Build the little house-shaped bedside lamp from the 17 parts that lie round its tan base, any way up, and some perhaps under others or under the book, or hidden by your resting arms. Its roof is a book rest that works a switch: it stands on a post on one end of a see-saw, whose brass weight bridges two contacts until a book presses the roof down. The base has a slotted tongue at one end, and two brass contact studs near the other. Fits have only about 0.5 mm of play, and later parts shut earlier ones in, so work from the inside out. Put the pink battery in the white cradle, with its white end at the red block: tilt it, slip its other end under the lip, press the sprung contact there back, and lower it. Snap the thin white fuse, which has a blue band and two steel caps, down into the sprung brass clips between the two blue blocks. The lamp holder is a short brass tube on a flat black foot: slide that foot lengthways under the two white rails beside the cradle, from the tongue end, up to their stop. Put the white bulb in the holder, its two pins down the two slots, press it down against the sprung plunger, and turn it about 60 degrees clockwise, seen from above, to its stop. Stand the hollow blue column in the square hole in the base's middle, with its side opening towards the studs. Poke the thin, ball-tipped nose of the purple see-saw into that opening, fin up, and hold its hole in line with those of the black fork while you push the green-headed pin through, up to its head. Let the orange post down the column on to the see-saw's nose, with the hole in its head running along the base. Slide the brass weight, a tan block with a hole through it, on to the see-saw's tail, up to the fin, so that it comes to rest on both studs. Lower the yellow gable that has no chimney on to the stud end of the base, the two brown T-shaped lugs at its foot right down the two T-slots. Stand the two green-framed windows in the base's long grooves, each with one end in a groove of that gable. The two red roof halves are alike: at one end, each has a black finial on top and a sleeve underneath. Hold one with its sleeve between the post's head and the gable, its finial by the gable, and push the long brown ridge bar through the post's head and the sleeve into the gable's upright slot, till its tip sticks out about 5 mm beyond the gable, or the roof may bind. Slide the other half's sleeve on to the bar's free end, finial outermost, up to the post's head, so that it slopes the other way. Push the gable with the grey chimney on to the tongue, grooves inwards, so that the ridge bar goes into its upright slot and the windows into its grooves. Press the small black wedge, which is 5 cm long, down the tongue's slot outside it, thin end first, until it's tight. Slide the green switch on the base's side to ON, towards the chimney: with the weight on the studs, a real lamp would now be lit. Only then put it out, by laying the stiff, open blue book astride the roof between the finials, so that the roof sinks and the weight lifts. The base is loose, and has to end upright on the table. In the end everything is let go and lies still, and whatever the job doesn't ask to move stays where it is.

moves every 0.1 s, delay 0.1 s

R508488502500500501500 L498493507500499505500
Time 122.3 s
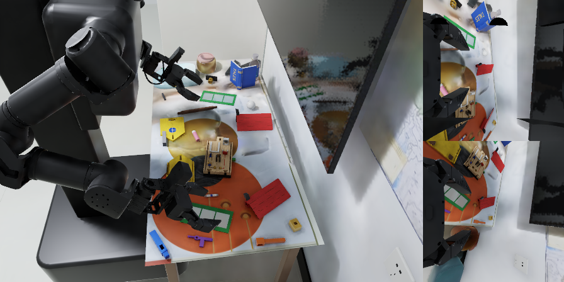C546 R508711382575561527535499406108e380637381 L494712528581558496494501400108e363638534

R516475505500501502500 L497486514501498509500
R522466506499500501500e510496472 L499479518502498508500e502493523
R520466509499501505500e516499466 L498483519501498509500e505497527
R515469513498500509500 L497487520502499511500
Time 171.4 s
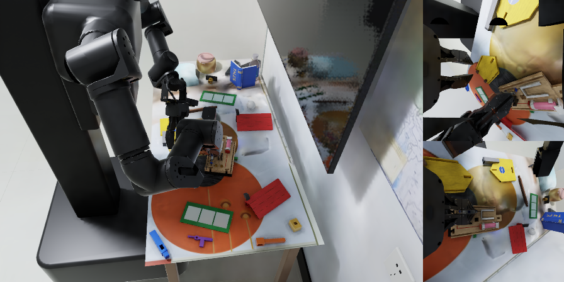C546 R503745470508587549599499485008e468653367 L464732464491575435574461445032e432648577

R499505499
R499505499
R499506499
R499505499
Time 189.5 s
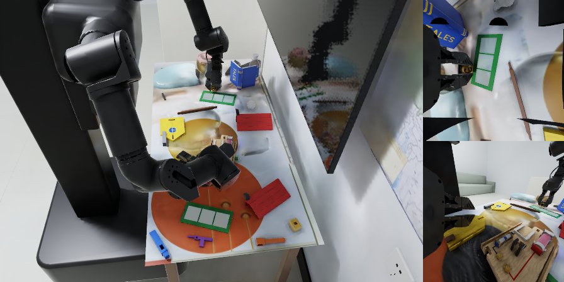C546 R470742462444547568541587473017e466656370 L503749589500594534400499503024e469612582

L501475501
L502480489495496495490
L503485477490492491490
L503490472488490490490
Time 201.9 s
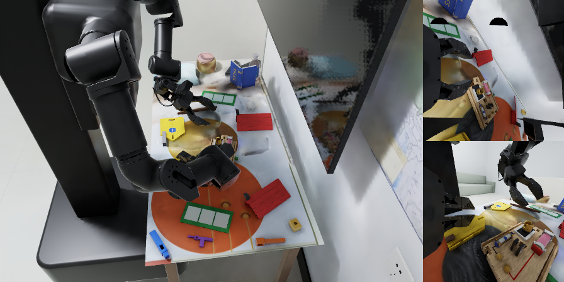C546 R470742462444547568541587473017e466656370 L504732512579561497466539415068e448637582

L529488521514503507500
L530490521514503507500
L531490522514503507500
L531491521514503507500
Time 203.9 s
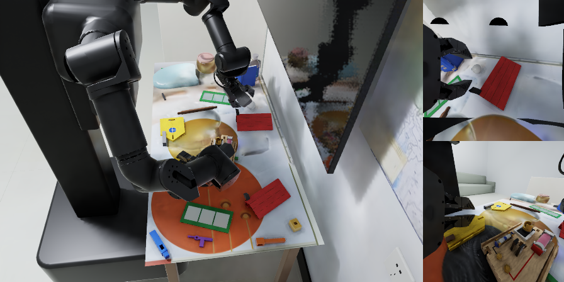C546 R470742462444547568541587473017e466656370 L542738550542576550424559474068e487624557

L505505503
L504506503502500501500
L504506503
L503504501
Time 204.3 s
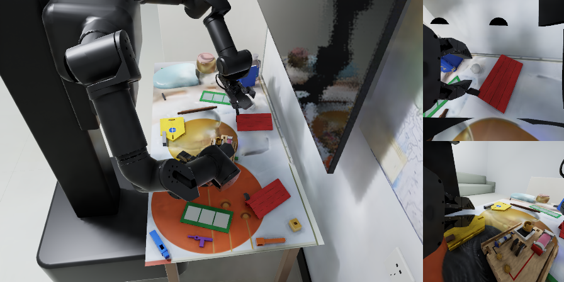C546 R470742462444547568541587473017e466656370 L543741551540575552423559476068e489625554

L502501501
L502500499
L502499499
L502499499
L502499499
L502499499
L502499499
L502499499
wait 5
L504499505500502508500
L508497509500503515500
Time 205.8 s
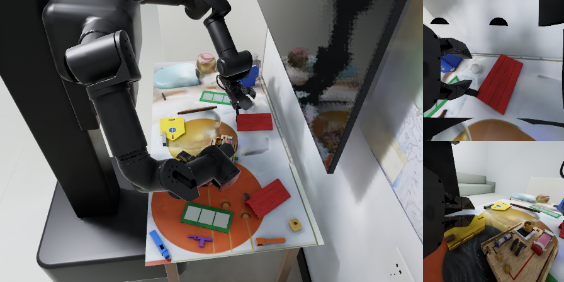C546 R470742462444547568541587473017e466656370 L543742551536578551419553476068e490625551

L515501513501503515500
L513511513501503514500
L507510512501502509500
L505508512
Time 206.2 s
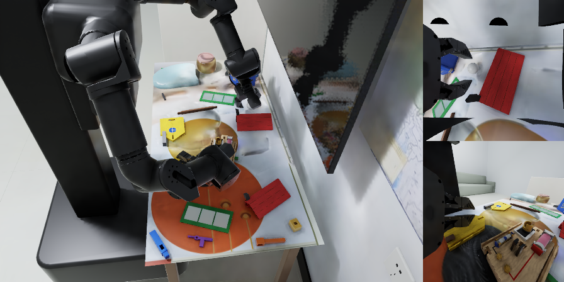C546 R470742462444547568541587473017e466656370 L547745554523584549410537478068e494622544

L504509510
L501511507
L500510506
L500508505
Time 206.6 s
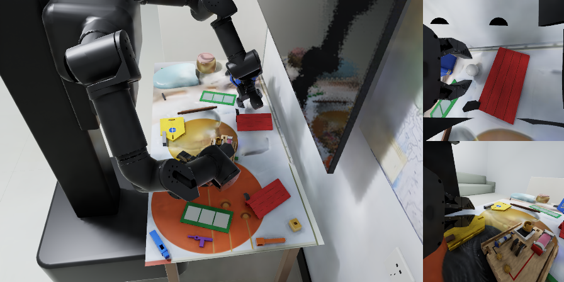C546 R470742462444547568541587473017e466656370 L549748557522584550409536479068e494624542

L499507504
L499506504
L499506504
L499506503
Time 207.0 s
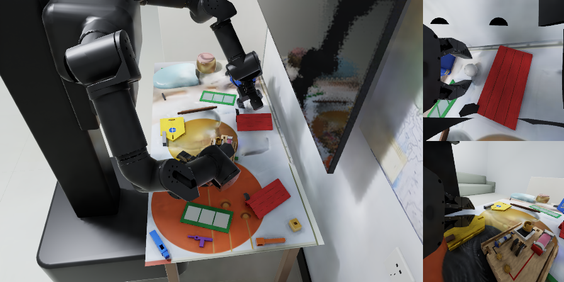C546 R470742462444547568541587473017e466656370 L550750559522584550409536479068e493626541

L499506503e496509502
L499504502e496507503
L496503502
L498501501500500500460
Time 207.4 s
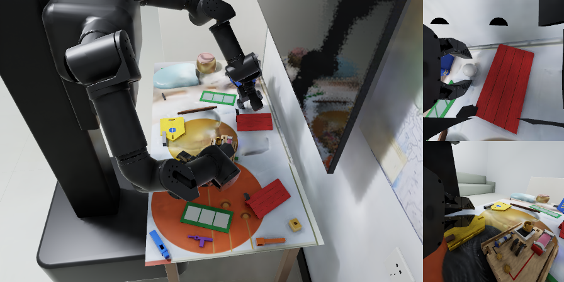C546 R470742462444547568541587473017e466656370 L550751559522584549409536479068e493628542

L498501502501500500460
L498501502501500500460
L499501501500500500460
L499501500500500500460
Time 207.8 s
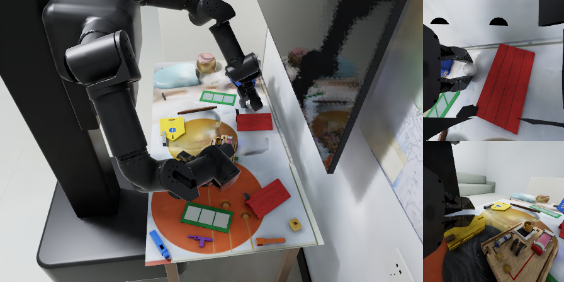C546 R470742462444547568541587473017e466656370 L550751559522584550409536479043e492628542

L499501500500500500460
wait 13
L499497501
L499493501
L500485500
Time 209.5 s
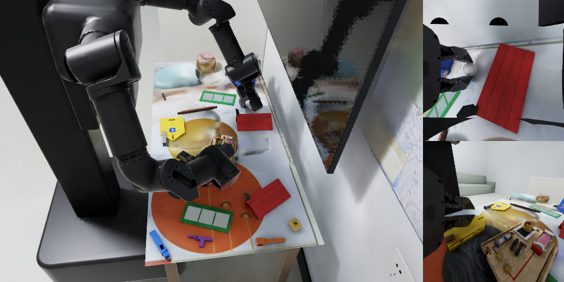C546 R470742462444547568541587473017e466656370 L549751559522584550409536479043e492627543

L504478500
L504474500
L504473499
L499463490495499498490
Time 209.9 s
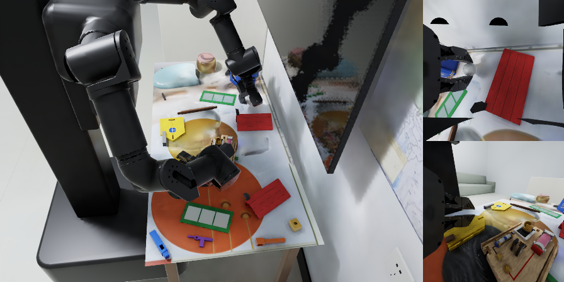C546 R470742462444547568541587473017e466656370 L548744560522584550409536479043e493621548

L493453480491498496490
L489457469486496495490
L486467460482496494490
L484476463483496495490
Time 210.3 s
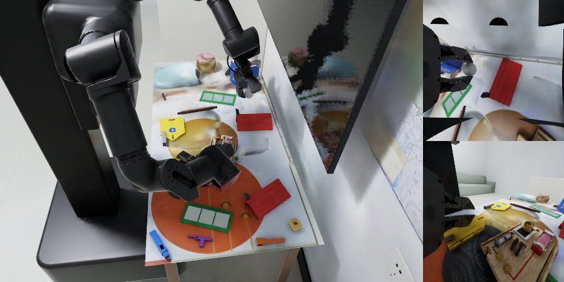C546 R470742462444547568541587473017e466656370 L544729551524589538412537469043e490609560

L485481466485497495490
L490486473488498496490
L489489474488497496490
L488488470486496495490
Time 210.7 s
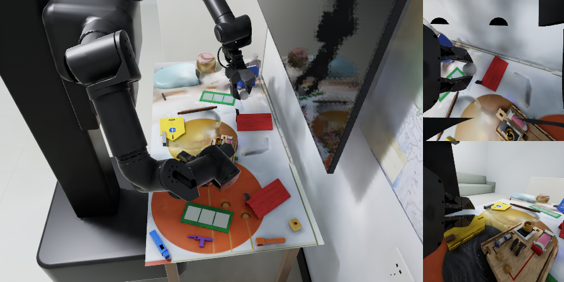C546 R470742462444547568541587473017e466656370 L537723539528594521416535458043e481607571

L488492475489497497490
L487493475489497497490
L485493469486497496490
L486495476488498497490
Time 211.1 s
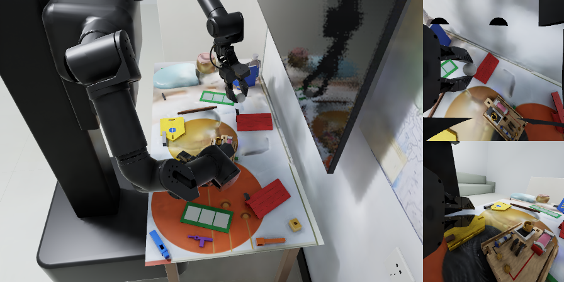C546 R470742462444547568541587473017e466656370 L532719528533594506421531447043e474608578

L486496476488497497490
L485495471486496495490
L485497476489497497490
L484499476489497497490
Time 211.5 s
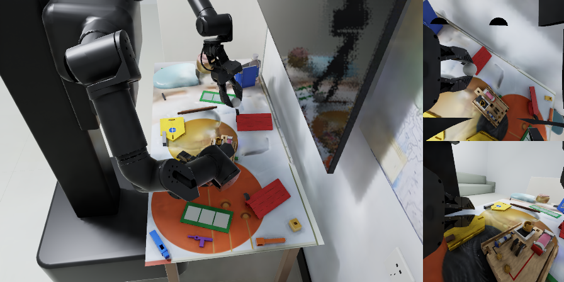C546 R470742462444547568541587473017e466656370 L526718518538592491425525439043e466610584

L485498470486496496490
L484501477489498498490
L484503477489498497490
L483504472487496496490
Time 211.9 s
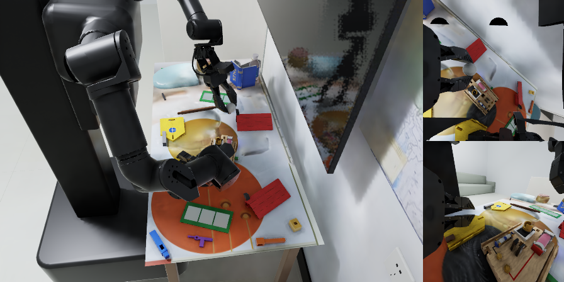C546 R470742462444547568541587473017e466656370 L521717506546586476430518431043e459615587

L481506478490497499490
L482508478489497498490
L485508475487497496490
L481514479489497499490
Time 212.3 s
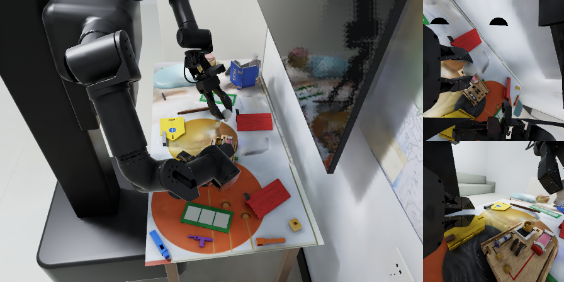C546 R470742462444547568541587473017e466656370 L516718497551579465434510426043e456619587

L488516485493498500490
L492516489495499499490
L494514493497499499490
L495513494498499500490
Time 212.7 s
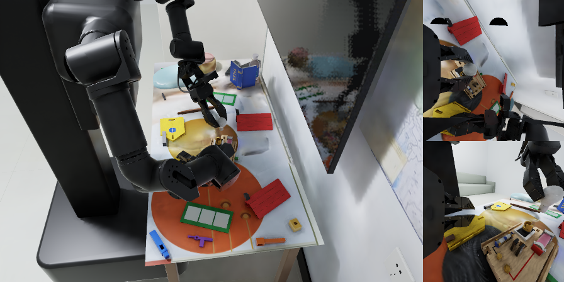C546 R470742462444547568541587473017e466656370 L511724491553574458436503423043e455625586

L497509494498500500490
L497508496498500499490
L498507496
L497507495498500500490
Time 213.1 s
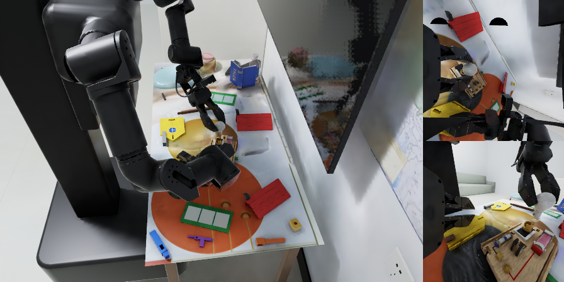C546 R470742462444547568541587473017e466656370 L510727489554572457436502423043e455628584

L498506495
L498506497498500500490
L499503498
L500502499
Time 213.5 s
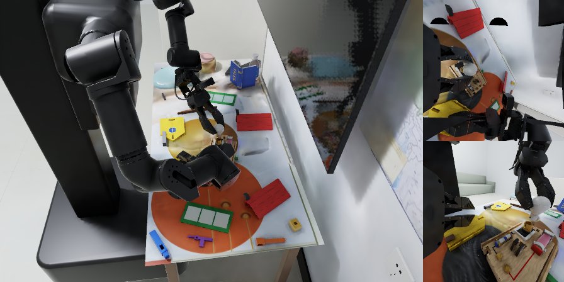C546 R470742462444547568541587473017e466656370 L509730488555571455437500422043e455630583

hold
hold
hold
hold
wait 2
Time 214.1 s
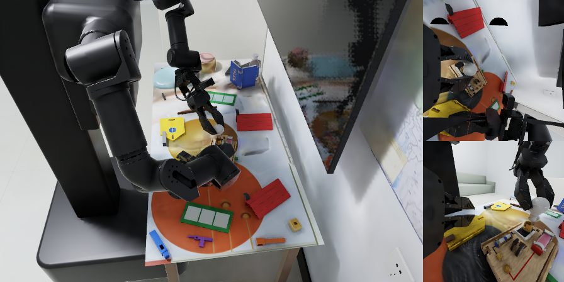C546 R470742462444547568541587473017e466656370 L509730488555571455437499423043e455631583

hold
L500502500501500500490
L500505500503501501490
L500507501503501502490
L502506501503501502490
L502503501
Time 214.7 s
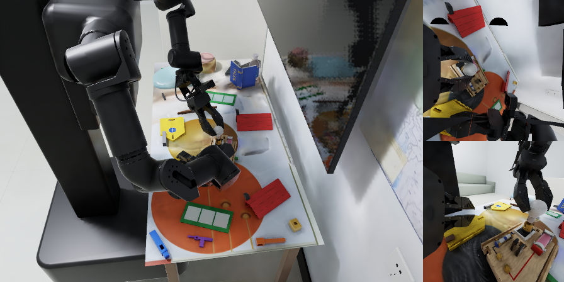C546 R470742462444547568541587473017e466656370 L509732488552573456436500423043e456631582

L502499500
hold
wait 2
L501501500500501500490
L501502500500502500490
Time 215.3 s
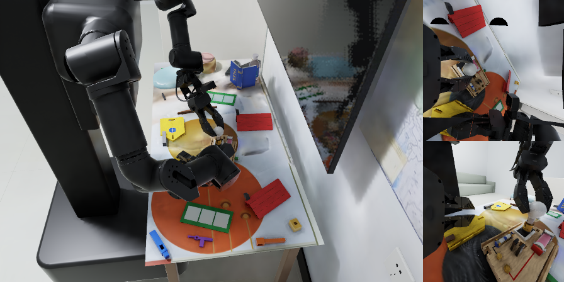C546 R470742462444547568541587473017e466656370 L509733487551574457435501424043e457631582

L502503501500503499490
L501503500500503499490
L501503500500503500490
L501503499500503500490
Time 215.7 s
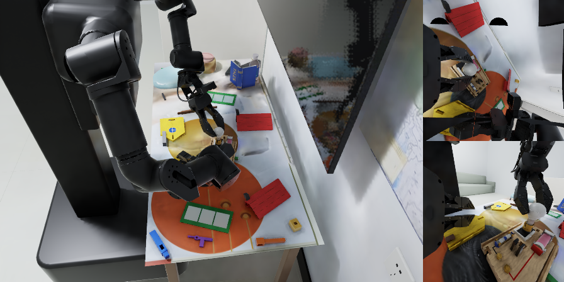C546 R470742462444547568541587473017e466656370 L509733487550574455432501427043e457631582

L501502501
hold
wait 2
L500502501
L500503501
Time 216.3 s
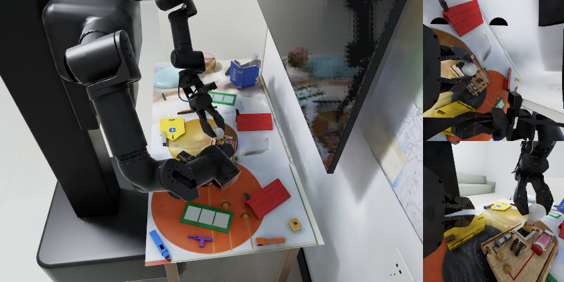C546 R470742462444547568541587473017e466656370 L509734487549574454431501428043e458631581

L500503500499500500490
L499504500
L499504500
L499504500499499500490
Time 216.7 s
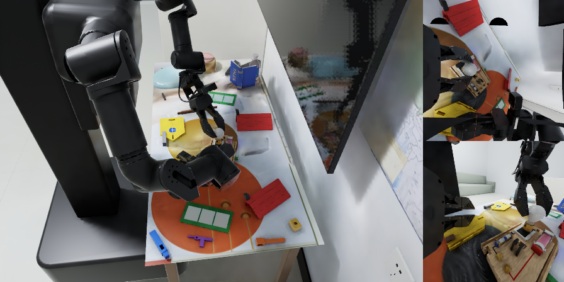C546 R470742462444547568541587473017e466656370 L509735488549573453431501428043e458631581

L499503500
hold
hold
hold
